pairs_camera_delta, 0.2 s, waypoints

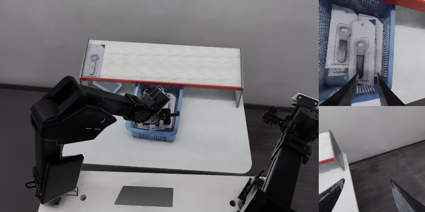R 426 35 867, 38 -34 86, 89 39 -24, 88. L 4 47 1000, 28 12 95, 96 -6 -28, 35. Camera 943, 1 -55 -83

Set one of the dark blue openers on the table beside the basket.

R: position x=+0 y=+0 z=+0 rotation rx=-0.1 ry=+0.0 rz=+0.1 | L: position x=-16 y=-8 z=+2 rotation rx=-0.2 ry=+7.1 rz=-3.5 grip=+1
